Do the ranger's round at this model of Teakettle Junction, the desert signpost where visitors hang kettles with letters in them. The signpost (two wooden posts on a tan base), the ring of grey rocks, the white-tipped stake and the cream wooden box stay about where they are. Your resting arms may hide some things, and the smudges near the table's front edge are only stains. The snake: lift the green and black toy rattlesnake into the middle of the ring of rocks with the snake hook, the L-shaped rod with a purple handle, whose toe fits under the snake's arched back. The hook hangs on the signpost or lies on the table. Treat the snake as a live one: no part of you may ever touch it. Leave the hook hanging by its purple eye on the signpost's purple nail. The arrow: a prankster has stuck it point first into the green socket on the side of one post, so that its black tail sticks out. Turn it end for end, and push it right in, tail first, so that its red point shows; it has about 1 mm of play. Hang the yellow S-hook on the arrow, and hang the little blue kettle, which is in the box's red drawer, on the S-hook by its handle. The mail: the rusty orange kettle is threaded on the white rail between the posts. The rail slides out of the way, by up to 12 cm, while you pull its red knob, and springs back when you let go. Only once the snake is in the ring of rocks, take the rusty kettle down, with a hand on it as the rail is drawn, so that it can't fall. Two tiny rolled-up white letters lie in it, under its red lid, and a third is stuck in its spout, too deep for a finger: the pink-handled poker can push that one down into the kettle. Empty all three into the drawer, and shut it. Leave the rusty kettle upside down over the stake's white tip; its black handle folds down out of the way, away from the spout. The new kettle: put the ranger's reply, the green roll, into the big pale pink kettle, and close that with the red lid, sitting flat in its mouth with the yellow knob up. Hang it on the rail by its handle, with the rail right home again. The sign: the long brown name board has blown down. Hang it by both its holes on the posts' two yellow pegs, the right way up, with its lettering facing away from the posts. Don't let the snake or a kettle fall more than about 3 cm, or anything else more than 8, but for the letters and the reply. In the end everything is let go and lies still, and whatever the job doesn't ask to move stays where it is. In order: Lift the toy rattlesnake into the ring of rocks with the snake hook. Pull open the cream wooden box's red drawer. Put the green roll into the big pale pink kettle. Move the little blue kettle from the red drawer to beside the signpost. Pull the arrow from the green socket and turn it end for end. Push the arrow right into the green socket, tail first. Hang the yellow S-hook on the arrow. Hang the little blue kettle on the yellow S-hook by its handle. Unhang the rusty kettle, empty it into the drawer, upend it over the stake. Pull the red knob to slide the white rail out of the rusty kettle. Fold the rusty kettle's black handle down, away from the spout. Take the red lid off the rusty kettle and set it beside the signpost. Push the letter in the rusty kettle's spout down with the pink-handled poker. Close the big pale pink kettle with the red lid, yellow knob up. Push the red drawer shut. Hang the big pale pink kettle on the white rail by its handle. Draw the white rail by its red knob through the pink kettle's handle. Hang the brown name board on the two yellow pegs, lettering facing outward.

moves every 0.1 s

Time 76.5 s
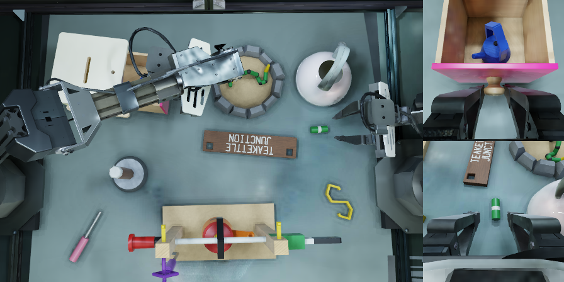C583 R570700279427569498502500400036 L482699304446584507486500401023

R502518504 L504498499
R502512504 L503497499
R502505503 L503498499
R502501502 L504499498
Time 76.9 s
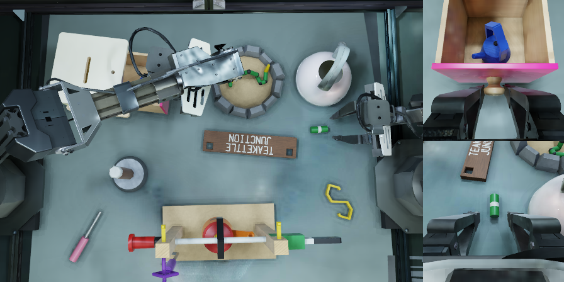C583 R570704280427568497504500400036 L482699304446584507486500401023

R502501501 L504498499
R502501501 L504499498
R502501501 L504498498
L503498499
R502501501 L503498499
L503498499
L503498499
L503499499
L503498499
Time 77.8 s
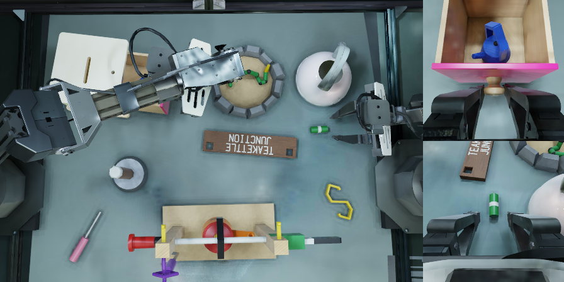C583 R570705280427568498504500400036 L482699304446584508485500401023

L502498499
L502499500
hold
hold
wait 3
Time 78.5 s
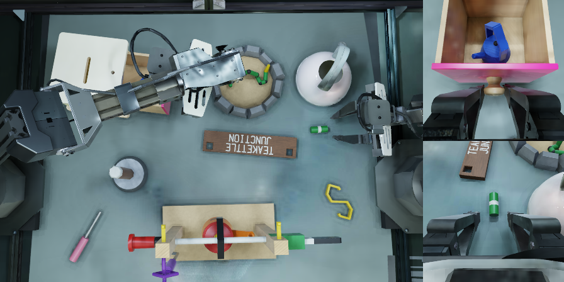C583 R570705280427569498503500400036 L483699303447584508485500401023

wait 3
R496503499
R493507499
R493506499
R493506498
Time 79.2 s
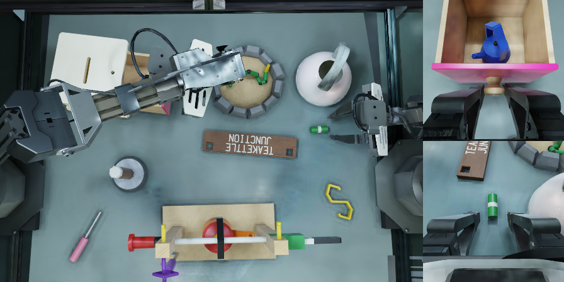C583 R569706280427569499503501400036 L483699303447584508485500401023

R493506499
R493507499500500499500
R495504499
R495504499
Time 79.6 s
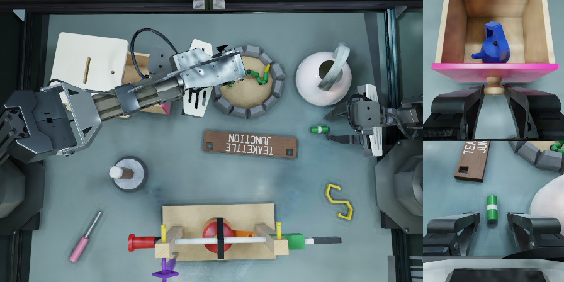C583 R567708281428569499502501400036 L483699303447584508485500401023

R494505499
R493506498
R495504499
R497502500
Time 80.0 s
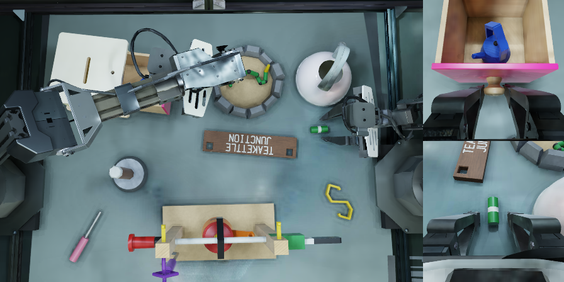C583 R565709280428569499502501400036 L483699303447584508485500401023

hold
hold
hold
hold
hold
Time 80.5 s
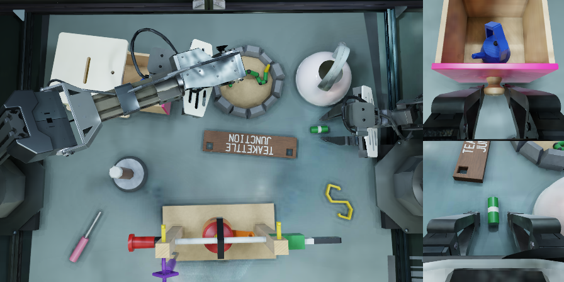C583 R565710280428569499502500400036 L483699303447584508485500401023

hold
hold
hold
hold
hold
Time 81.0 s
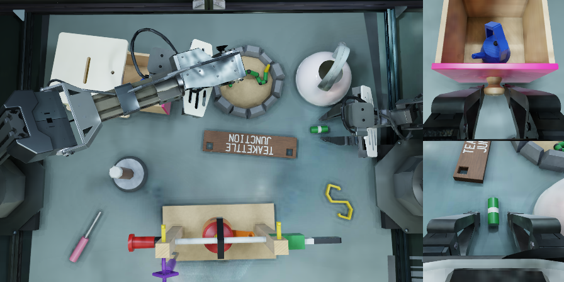C583 R565710280428569499502501400036 L483699303447584508485500401023

R500500500500501500464 L499500500500500501518
R500500500500501500464 L500500500500500501518
R500499500500501500478 L500500499500500501516
R500499499500500500486 L499502498
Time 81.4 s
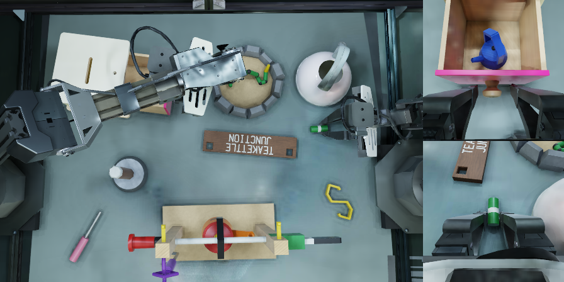C583 R565710280428569499502501400014 L483698304447584510485502401040

R501500499500500500486 L499504497
R501500499500501500486 L499504497
L499504497
L499504497
L500504497
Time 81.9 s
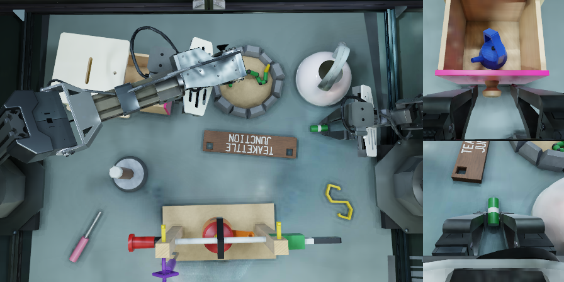C583 R565710281428569500502501400014 L483698304446584510485502401040

L499504497
R500500497 L499503497
R501492498 L499502498
R500484498 L499502498
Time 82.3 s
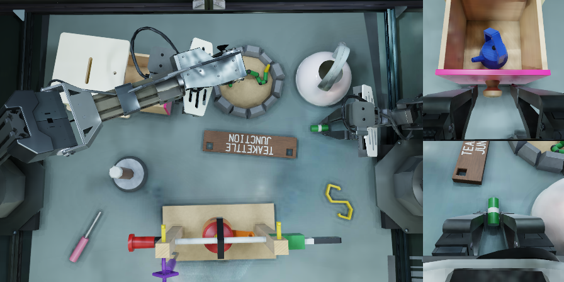C583 R565708281428569500501501400015 L483698304446584509485502401040

R502475499500500502490 L499503498
R503470501501501503490 L499503498
R512468513502506508490 L503491497
R522469522502511511490 L507480496
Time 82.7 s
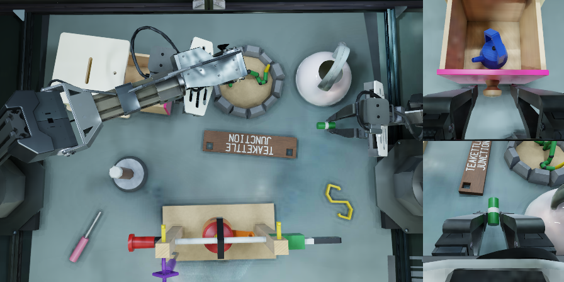C583 R567698282424565503498502400015 L483696304446584509486502401040

R528474529501514513490 L508474496498502498500
R528479529501513512490 L507473496497506495500
R522484524501510510490 L506478498497506494500
R522485527502510509490 L499471498497509491500
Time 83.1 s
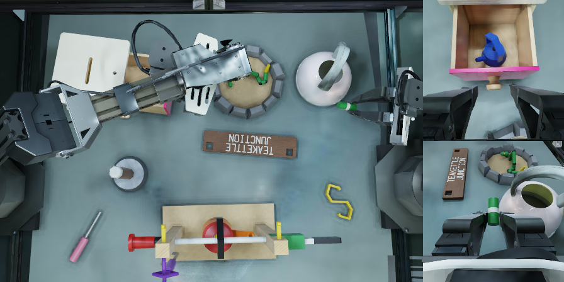C583 R576691290417554516482502402015 L485690303449586510481500402040

R523486530502511510490 L493467499496511489500
R523488531502510509490 L489469499496511490500
R522490527502510510490 L481470500495512490500
R520490526502511511490 L473471501494514490500
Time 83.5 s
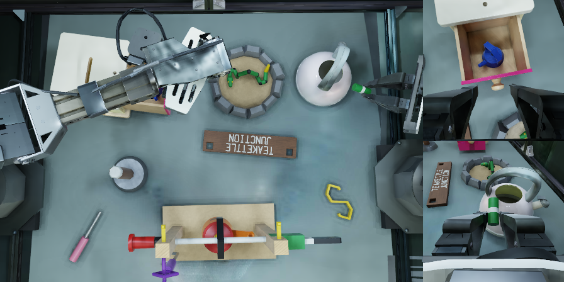C583 R583688298414544527471502404015 L482679302462592513465498406040

R515492520501509509490 L477477502496510492500
R501497515501505505490 L474478503496510491500
R487500512 L471478501495513490500
R485501509 L475481501496511492500
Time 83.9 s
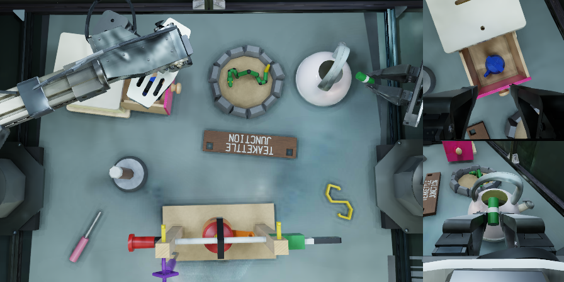C583 R583687303414538533465501406015 L474671303474596513451499413040

R491501506 L473481502497510491500
R498501504 L469481500496512490500
R501500504 L475483500497510491500
R501499503 L473484501497510491500
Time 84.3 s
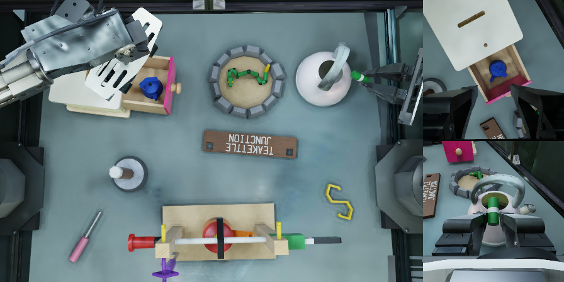C583 R581687304414538533465501406015 L466663303487598513440502420040

R501500502 L471484500496513491500
R501499503 L475486499497511492500
R501500503 L477488500497508493500
R501499502 L480491498497508494500
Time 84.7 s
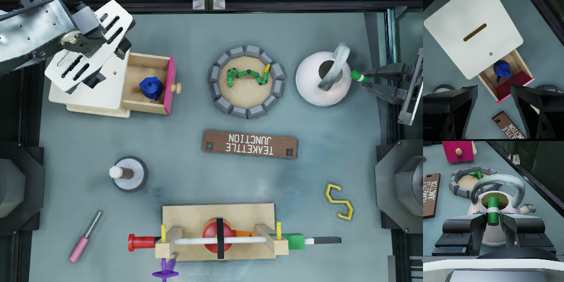C583 R581687304414538533465501406015 L458656303498599511430506429040

R501499503 L481492499497507494500
R501499503 L484495500498506495500
R501500502 L488499500498504496500
R501500502 L491500499498504497500
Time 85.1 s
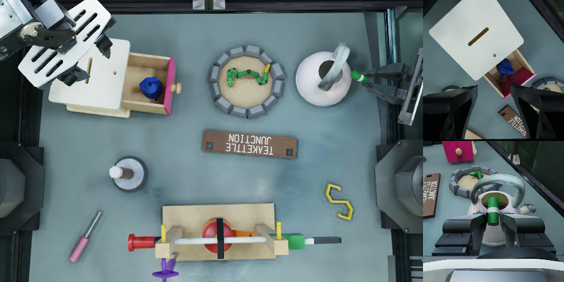C583 R581687304414538533465501406015 L453653303505599510426510434040

R501499502 L492501499498504498500
R501500502 L492501500498503498500
R501499502 L492502500498503498500
R501499503 L492501500498503498500
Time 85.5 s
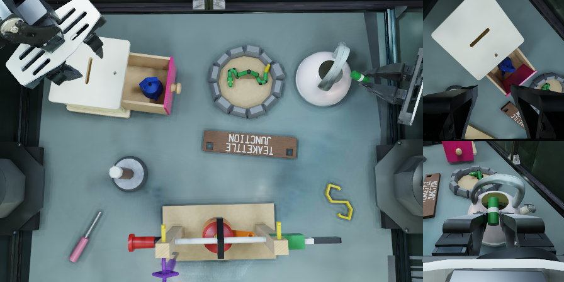C583 R581687304414538533465501406015 L450651302509599509423512437040

R501499502 L493502500498503498500
R501500502 L495504501
R501499502 L497505501
R501499503 L499507501
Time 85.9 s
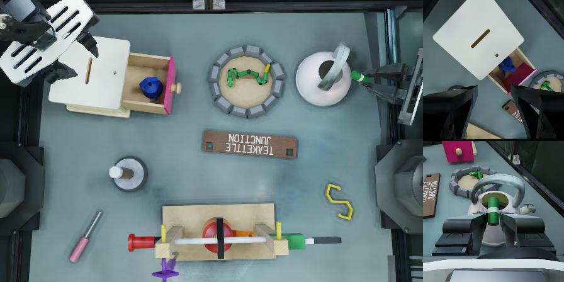C583 R581687304414538533465501406015 L449650303510599509422514439040

R501499503 L499507501
R501500502 L499507501
R501499503 L499507500
R501499503 L499507500
R501500502 L499505500
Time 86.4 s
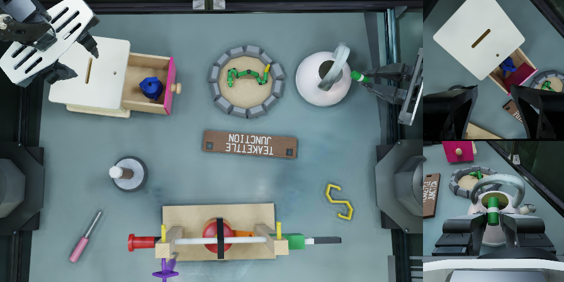C583 R581687304414538533465501406015 L449650302510599508422513439040

R501499502 L500504501
R501499503 L499504501
R501499503 L499504501
R501500502 L500504500
R501500502 L500504500
R501499503 L500504501
R501499502 L500504500
R501500502 L499504501
R501499503 L500504501
R494501505 L500504501
R488502507 L499504501
R482502508 L499505500
R481502509 L500504501
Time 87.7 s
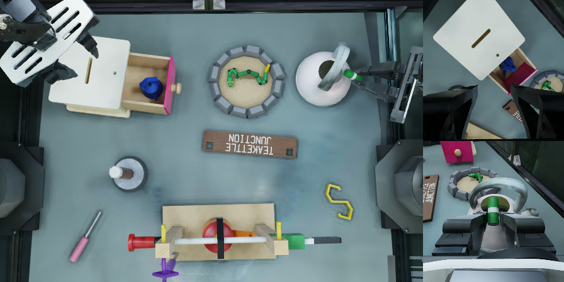C583 R577688305414538533465501406014 L449650302510599508422513439040

R488501508 L500504501
R490501509 L500504501
R491501510 L500504500
R489501509 L500504501
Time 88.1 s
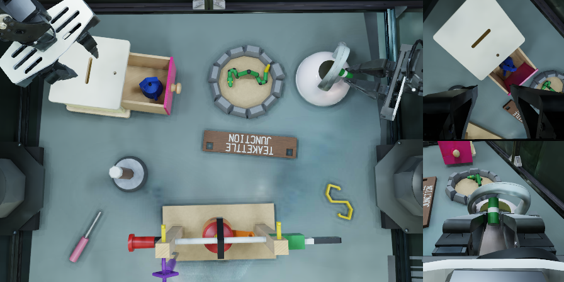C583 R573689307414538533465500406014 L449650302510599508422513439040

R492500507 L500504501
R494500507 L500504500
R494500507 L499504501
R493500508 L500504501
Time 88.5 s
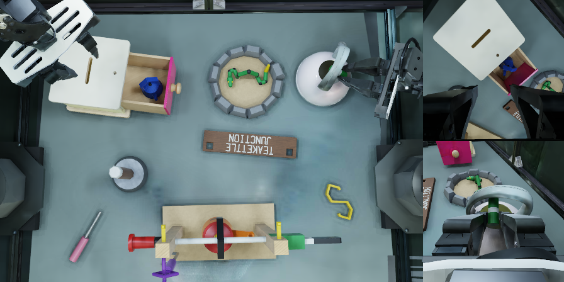C583 R571689308414538533465500406014 L449650303510599508422513439040

R492500507 L500503501
R492500506 L500503500
R495499506 L500503500
R498498506 L500504500
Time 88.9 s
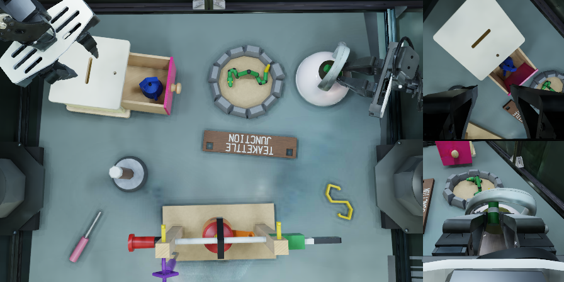C583 R568690308414539532465500406014 L449650303510599508422513439040

R500498505 L500504500
R500498505 L500504500
R500498504 L500503500
R500498505 L500503501
R500497504 L500503501
R500498505 L500503501
R500498505 L500503501
R500498504 L500503500
R500498505 L500503501
R500498505 L500503500
R500498504 L500503501
R500497504501500500514 L503507501499494501484
R500498503501500500514 L507510502499489501484
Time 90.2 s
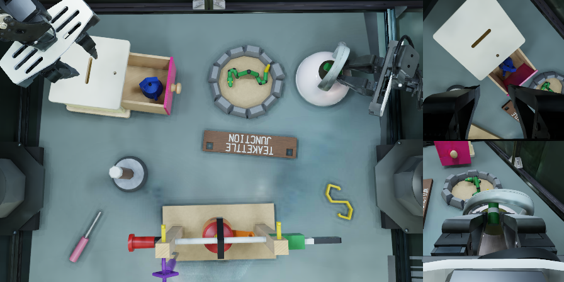C583 R568690309414538533465501406016 L449651303511599508423513437034

R510495498500500500512 L511515502498484501490
R520491494 L513517502497482502500
R528487493 L515519502497481502500
R530487489 L515518502497480502500
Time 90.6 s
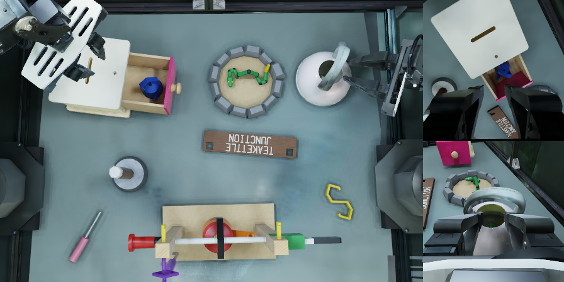C583 R573687308414538533465502406027 L452655304508599507439510421024

R517490485497498494500 L517517503498479501500
R506492482495495489500 L517517503498480501500
R495491476495492486500 L518515503498480501500
R490488475495491485500 L518514503498480501500
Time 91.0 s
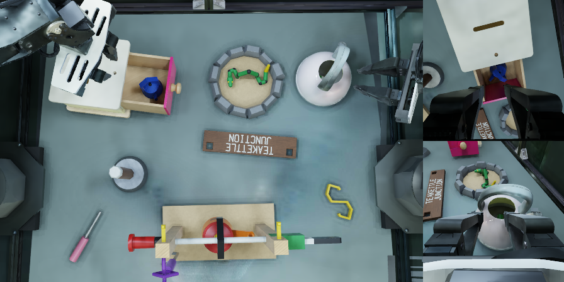C583 R577683302417548527468499405027 L457662304504600505462506408024

R488486473496492485500 L519514504499480500500
R487485473497492485500 L519514504499480500500
R487485473497492486500 L519514504499480500500
R487484474498493487500 L519513503498479500500
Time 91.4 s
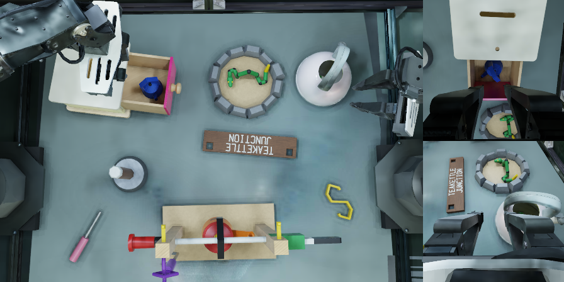C583 R573679292425564516477497403027 L462667306502600504488504401024

R486484474498493488500 L519513503498480500500
R486483475499493488500 L519514503498480500500
R486482474499493488500 L519513502498480500500
R486482474499494488500 L518514502498479501500
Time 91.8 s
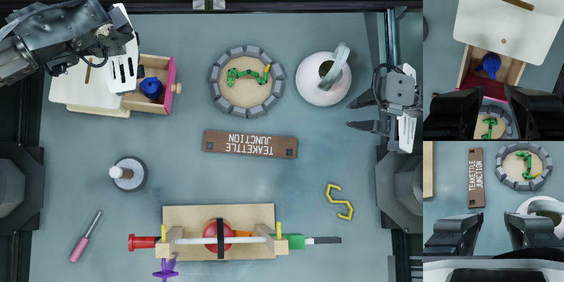C583 R567673280435576505484493401027 L467673307500600501518501402024

R486481473499494489500 L515513501498480501500
R485481473500493489500 L513512500498481500500
R484480472500493489500 L510518500499488499500
R484480471500493489500 L508526499499495499500
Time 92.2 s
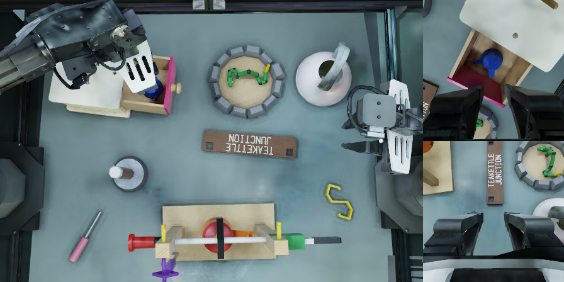C583 R563668269447584498490492401027 L471679308500600500536500407024

R484480470501494489500 L504520497
R483481470501495489500 L501512496
R486486479501496492500 L500505496
R486485479501496493500 L501504496
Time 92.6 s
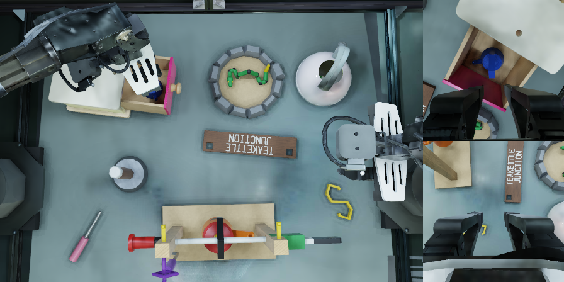C583 R558663258458591494494491401027 L471682308500600500537500407024

R485484476501498491500 L500503497
R484484473501496491500 L501502496
R483483470502495491500 L500502497
R483483470503497491500 L500502497
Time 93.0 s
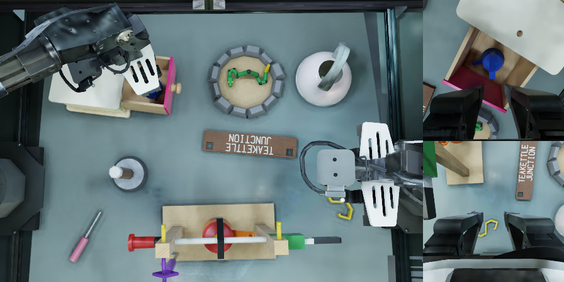C583 R554658249470595493496492400027 L471682308500600499537499407024

R482482466503497491500 L501502497
R486487477502498494500 L501502497
R487487478502499494500 L500502496
R485486475503500492500 L501501497
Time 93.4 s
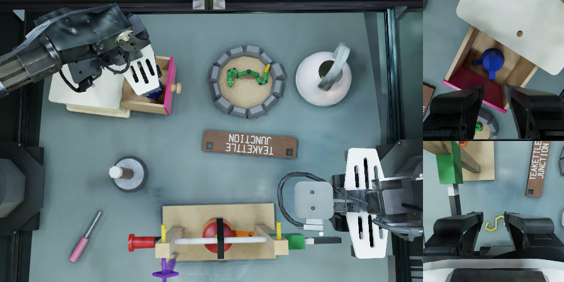C583 R551655239481598494497494400027 L471682308500600499537499407024

R483484466503498491500 L501502497
R487488474503497494500 L501501497
R489488479504499493500 L501501497
R489487482504500493500 L501501497
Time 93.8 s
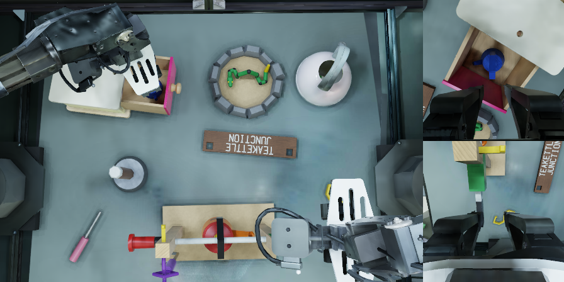C583 R547652230494600498498498400027 L471682308500600499537499407024

R490488481504499492500 L501501497
R491489485503499495500 L501501497
R493497492 L501501497
R495502498 L500501497
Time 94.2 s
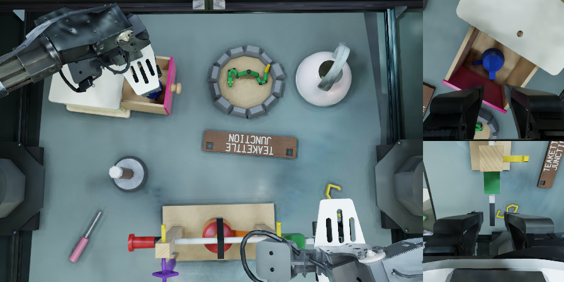C583 R546650225502600501500501400027 L471682308500600499537499407024

R495505500 L501501497
R496506500 L501501497
R498508501 L501501497
R498509501 L501501497
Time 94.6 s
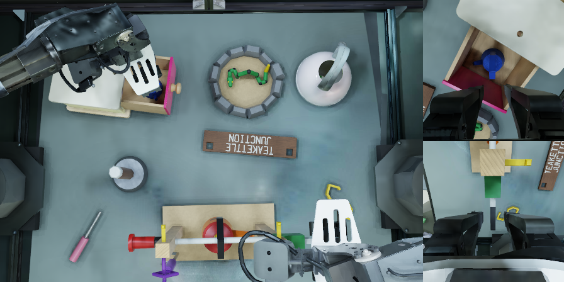C583 R545653225501600500500500400027 L471682308500600499537499407024

R498509501 L501502497
R498506501 L501501497
R498503501 L500501498
R498500501
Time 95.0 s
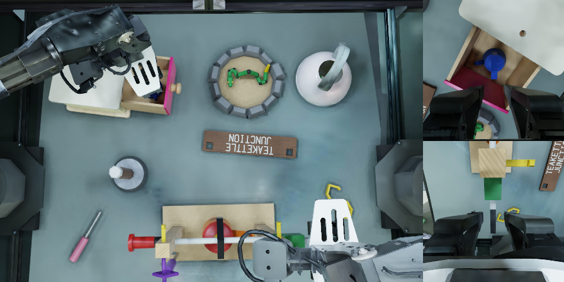C583 R545654225501600500500500400027 L471683307500600499537499407024

R498500501
hold
hold
hold
R498500502
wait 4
L500506500
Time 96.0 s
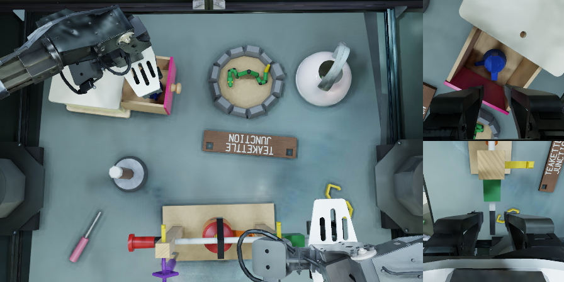C583 R544655225501600501499501400027 L471683307500600499537499407024

L500513500
L500519500
L500520500
L501513500
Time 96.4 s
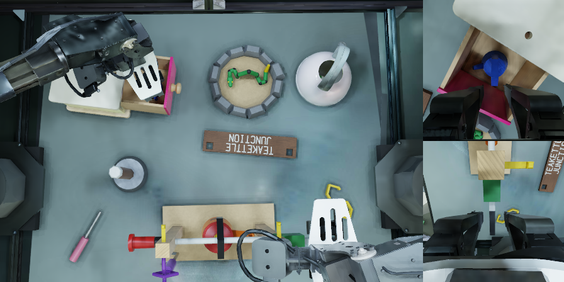C583 R544655225500600501499501400027 L471688307500600499537499407024

L500512500
L500512499
L501512499
L501508499
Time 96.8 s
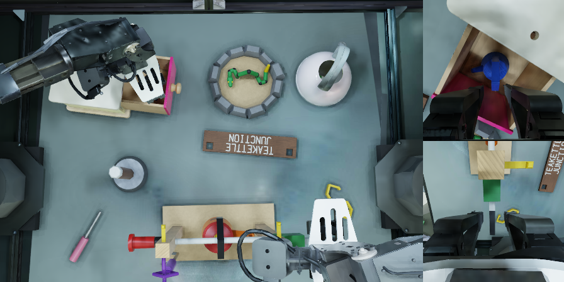C583 R544655225500600501499501400027 L472693307500600499537499407024

L500507499
L500508500
L499509500
L500509500
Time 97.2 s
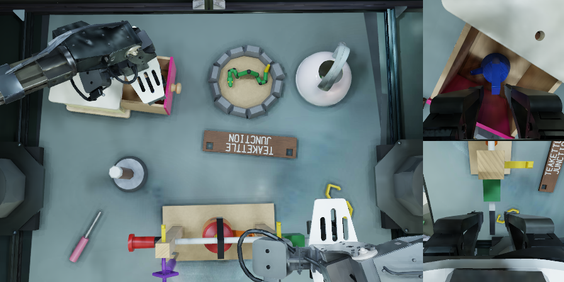C583 R544655225500600501499501400027 L472695307500600499537499407024

L499507499
L499504500
hold
hold
